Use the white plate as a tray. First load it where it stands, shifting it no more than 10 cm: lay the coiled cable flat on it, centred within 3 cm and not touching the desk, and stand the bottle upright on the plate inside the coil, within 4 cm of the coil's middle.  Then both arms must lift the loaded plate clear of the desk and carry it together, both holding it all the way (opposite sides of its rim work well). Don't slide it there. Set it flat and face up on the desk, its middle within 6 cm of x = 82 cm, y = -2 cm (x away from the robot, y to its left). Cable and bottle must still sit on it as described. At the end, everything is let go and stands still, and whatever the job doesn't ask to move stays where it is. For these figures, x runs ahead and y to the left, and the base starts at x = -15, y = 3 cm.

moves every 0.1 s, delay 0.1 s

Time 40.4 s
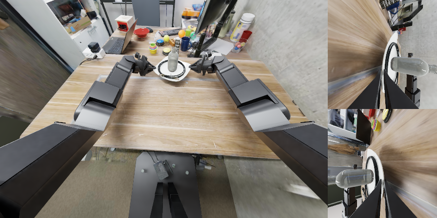C561 R542603386425545548552585502005e594574286 L486603384579545541548412502005e427581289

R499516499 L500516500
R500525499 L500524499
R501528498497501500496 L501527498
R503529497496501500496 L503527498
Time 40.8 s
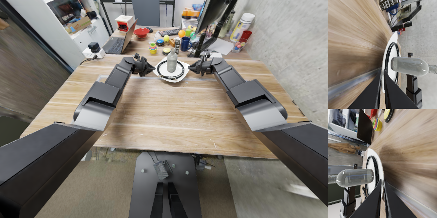C561 R540605386424543548551586505005e592575287 L485606385579543542548412500005e427581289

R506527497497501499496 L505525497
R507526497497502499496 L507523496
R507521497497502499496 L507518496
R507518497497502499496 L507515496
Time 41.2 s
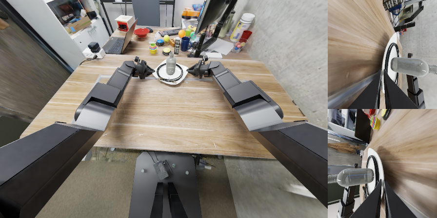C561 R539610386423543548551586505005e590576288 L484611385579543543548412500005e428582289

R508514498497502499496 L508512496
R508513497497501499496 L508511496
R508512497497501499496 L508510496
R508513497497502499496 L508509496
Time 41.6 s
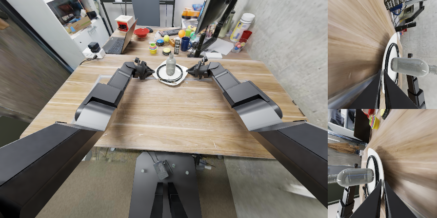C561 R539611386424543548551586504005e590576288 L484612385579544543548412501005e428582289

R507512497498502499523 L507509496499501501523
R507509498498501499523 L507508496499501501523
R507508498498501499518 L506507495498501500518
R507505500 L502506496
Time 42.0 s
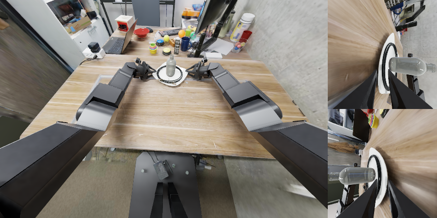C561 R539612386423544547551586504025e590576288 L486613385579544543548412501026e429582289

R506504500 L499506497
R506504500 L498504499
R504504500 L498503499
R510499495 L491499495
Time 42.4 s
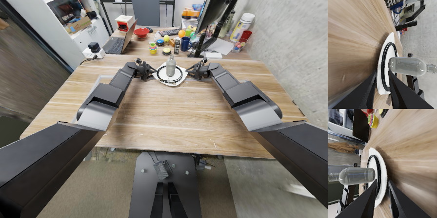C561 R539612386424544547552586503026e590576287 L486613385579544542548412501027e429582289

R515493491 L485493491
R523479483 L477481484
R529466480 L463475479
R527456478504499501500 L461465479503499500500
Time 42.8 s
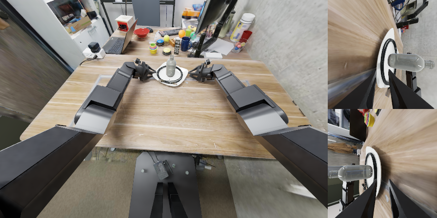C561 R545612380425547546552585499026e596577283 L483610380580546539549413504027e425584286

R521454476504499501500 L468460478504500500500
R508467485504498501500e515503484 L484472486504500499500
R500482494504498500500e503504493 L493488494e496505492
R498493501 L497501497
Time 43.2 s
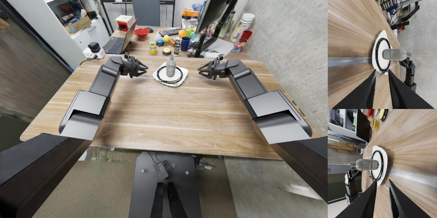C561 R555600373425546547553585501026e606577274 L474598374580544541548413500027e416585279

R494497499 L496504498
R494496499 L498504497
R495495500 L498502498
R496496500 L498502498
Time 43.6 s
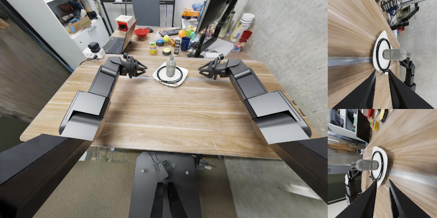C561 R554600373425546548553585501026e606578274 L472599374579544542548412501027e416586278

R498498500
hold
hold
hold
